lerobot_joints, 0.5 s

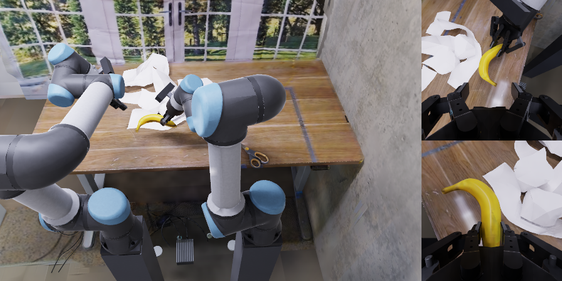R joints -165 -81 128 -159 -70 -39, 444 92 141, 27 42 -87, 84 -54 0, 29. L joints -183 -105 121 -119 -118 64, 413 246 286, 17 -47 -87, -94 -33 0, 70. Camera -543 -37 1143, 65 -4 -76, -6 -100 0
{"right_j1.pos": -164.9, "right_j2.pos": -81.1, "right_j3.pos": 127.6, "right_j4.pos": -159.3, "right_j5.pos": -70.3, "right_j6.pos": -38.6, "right_grip.pos": 34, "left_j1.pos": -183.1, "left_j2.pos": -104.5, "left_j3.pos": 121.5, "left_j4.pos": -119.5, "left_j5.pos": -117.6, "left_j6.pos": 64.5, "left_grip.pos": 82}

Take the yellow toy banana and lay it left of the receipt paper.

{"right_j1.pos": -158.2, "right_j2.pos": -91.3, "right_j3.pos": 120.1, "right_j4.pos": -143.1, "right_j5.pos": -72.2, "right_j6.pos": -34.1, "right_grip.pos": 0, "left_j1.pos": -183.1, "left_j2.pos": -104.5, "left_j3.pos": 121.5, "left_j4.pos": -119.5, "left_j5.pos": -117.6, "left_j6.pos": 64.5, "left_grip.pos": 82}
